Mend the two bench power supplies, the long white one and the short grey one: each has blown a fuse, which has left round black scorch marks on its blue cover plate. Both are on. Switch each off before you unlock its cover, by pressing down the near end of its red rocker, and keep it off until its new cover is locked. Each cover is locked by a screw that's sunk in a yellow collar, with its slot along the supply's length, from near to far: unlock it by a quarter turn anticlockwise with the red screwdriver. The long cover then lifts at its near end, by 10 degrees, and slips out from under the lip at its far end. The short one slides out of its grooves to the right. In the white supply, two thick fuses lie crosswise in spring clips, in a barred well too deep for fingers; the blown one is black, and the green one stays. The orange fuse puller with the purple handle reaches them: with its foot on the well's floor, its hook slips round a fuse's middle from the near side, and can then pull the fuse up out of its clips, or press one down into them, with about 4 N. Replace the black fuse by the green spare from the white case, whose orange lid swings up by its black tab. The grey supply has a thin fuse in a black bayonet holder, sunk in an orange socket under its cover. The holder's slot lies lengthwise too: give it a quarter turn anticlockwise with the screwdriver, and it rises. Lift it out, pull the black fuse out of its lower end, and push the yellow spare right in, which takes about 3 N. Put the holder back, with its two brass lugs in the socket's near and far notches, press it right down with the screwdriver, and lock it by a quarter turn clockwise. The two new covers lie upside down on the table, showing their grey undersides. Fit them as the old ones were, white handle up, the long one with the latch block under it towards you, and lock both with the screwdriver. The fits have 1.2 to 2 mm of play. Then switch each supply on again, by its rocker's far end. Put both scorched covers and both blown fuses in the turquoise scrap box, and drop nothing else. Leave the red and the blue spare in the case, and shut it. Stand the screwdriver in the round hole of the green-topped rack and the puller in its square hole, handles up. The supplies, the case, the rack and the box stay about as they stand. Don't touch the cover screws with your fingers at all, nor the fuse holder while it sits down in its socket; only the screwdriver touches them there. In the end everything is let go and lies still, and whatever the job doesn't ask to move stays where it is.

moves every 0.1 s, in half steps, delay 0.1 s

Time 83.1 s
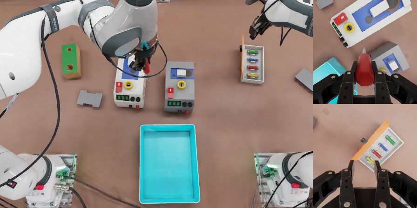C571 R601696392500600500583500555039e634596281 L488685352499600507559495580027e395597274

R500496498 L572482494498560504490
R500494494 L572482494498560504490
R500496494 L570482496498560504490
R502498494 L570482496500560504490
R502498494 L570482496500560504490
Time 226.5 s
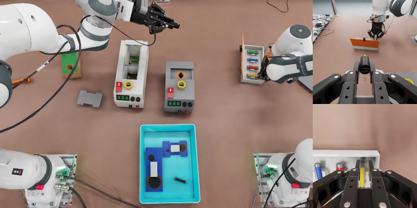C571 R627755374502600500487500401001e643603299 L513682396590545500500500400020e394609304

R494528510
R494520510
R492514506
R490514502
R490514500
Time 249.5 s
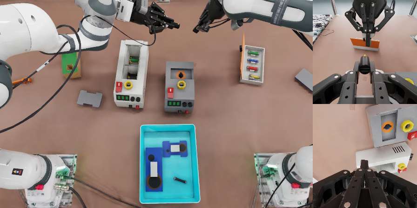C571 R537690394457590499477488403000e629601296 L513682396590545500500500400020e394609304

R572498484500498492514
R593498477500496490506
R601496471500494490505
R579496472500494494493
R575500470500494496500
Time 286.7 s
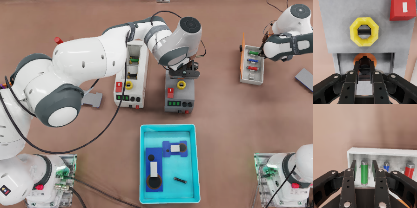C571 R631753407503599513482513403031e641611313 L525736369501600502400500504020e428632305

L500506500
hold
hold
hold
hold
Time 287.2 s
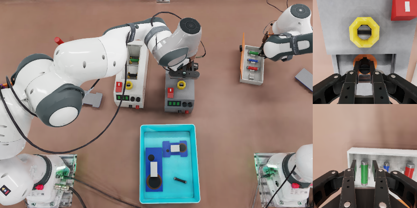C571 R631753407503599513482513403031e641611313 L525736368500600502400500504020e428632306

hold
hold
L500498500500500500520
L500498500500500500520
L500498500500500500520
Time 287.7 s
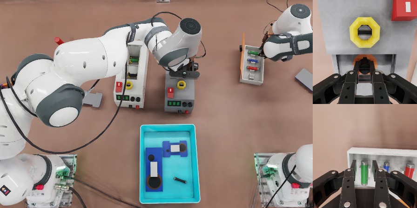C571 R631753407503599513482513403031e641611313 L526736369500600502400500504027e428632305

L500500498500500500512
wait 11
L498482500
L498466500
L498432498
L496402496
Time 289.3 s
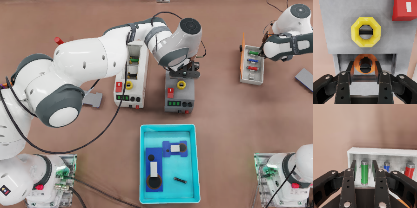C571 R631753407503599513482513403031e641611313 L526735369501600503400501504040e428631305

L494370496
L496350494
L468360509496490494500
L437380524494480488500
L417424534492474484500
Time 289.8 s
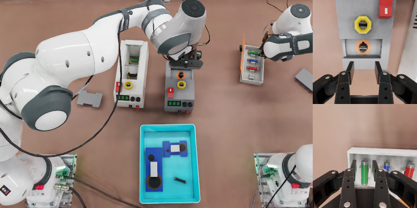C571 R631753407503599513482513403031e641611313 L523710372501600506400501500040e422623301

L401460535490472484500
L403482531491472482500
L434494512492478486500
L438494510492478486500
L440490510494478484500
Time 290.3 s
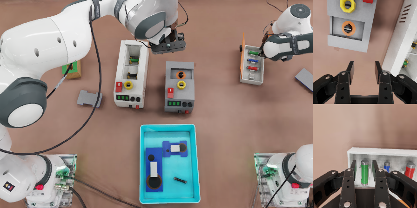C571 R631753408503599513482513403031e641611313 L507705381507600505401507485040e412614300

L431486520495476482500
L441486516496480484500
L435486518496480484500
L433484518496478484500
L425486522497476482500
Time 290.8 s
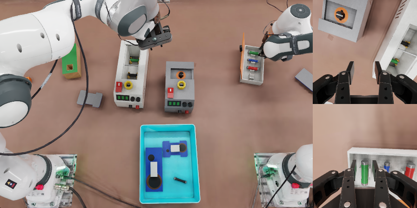C571 R631753408503599513482513403031e641611313 L494704387513599505406514470040e405609298

L440486514496482486500
L436486514496482484505
L434486514496482484505
L425488518497480482505
L440488512498486486500
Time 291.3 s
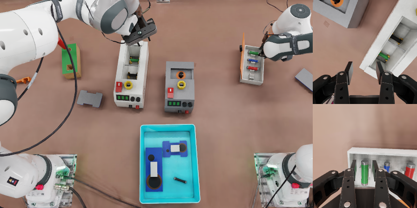C571 R631753408503599513482513403031e641611313 L480704392519598506412519456045e398605295

L436490512498488484500
L434488512498486484500
L424490514497484482500
L438490510498488486500
L434490510498488486500
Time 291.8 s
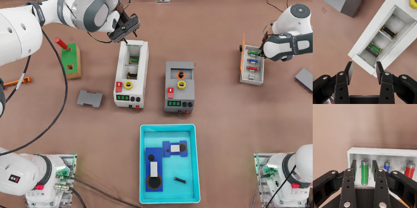C571 R631753408503599513482513403031e641611313 L465704396523597507420523445045e393602292

L434490510498488484500
L424490512498486484500
L440490510500490486500
L436490510500490486500
L434490508500488484500
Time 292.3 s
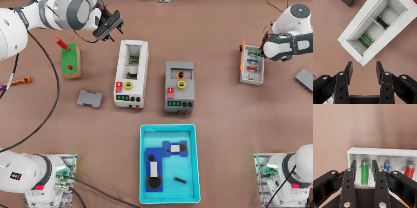C571 R631753408503599513482513403031e641611313 L452705399527596508426526438045e389600290

L424490510498486484500
L440490508500490486500
L436490508500490486500
L436490508500490486500
L426492510500488484500
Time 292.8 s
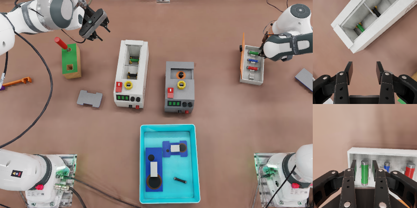C571 R631753408503599513482513403031e641611313 L438706401531595509434528431045e386599288

L442492508500492486500
L438492506500490486500
L436492506498490486500
L426492506498488484500
L442490502500492486500
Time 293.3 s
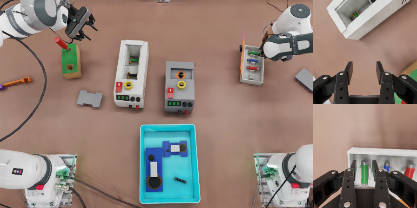C571 R631753408503599513482513403031e641611313 L422708404535593510443530424045e382598288

L438490500498492486500
L436490498498492484500
L428490500498490484500
L444488500498494486500
L440490498498494486500
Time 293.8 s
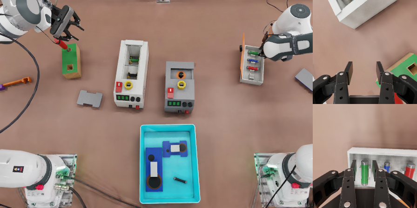C571 R631753408503599513482513403031e641611313 L406710405538592511451531418045e379598288

L440492498498492484500
L430494500499490482500
L446494500500492484500
L442496500500492484505
L440498500498492484505
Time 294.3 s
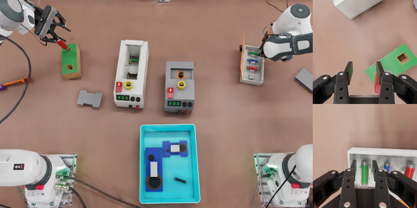C571 R631753408503599513482513403031e641611313 L392711404542590512459531414045e376598288

L430502500499490482505
L444500502500492484500
L440506504500492484500
L440510502498492484500
L430512502499490482500
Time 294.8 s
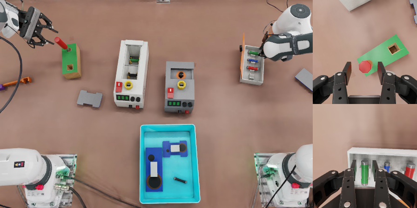C571 R631753408503599513482513403031e641611313 L379712401546588513468530410050e372599288

L446510506500492484500
L442510506500492484500
L440510506498490484500
L430510504499490482500
L444506510500492484500e463514523
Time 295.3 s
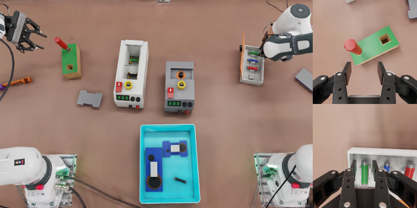C571 R631753408503599513482513403031e641611313 L366716397549586513477527407050e369599290

L440508508500492484500e461516523
L436510506500490484500
L428512502501490482500
L444508508502494484500
L444510506502492484500
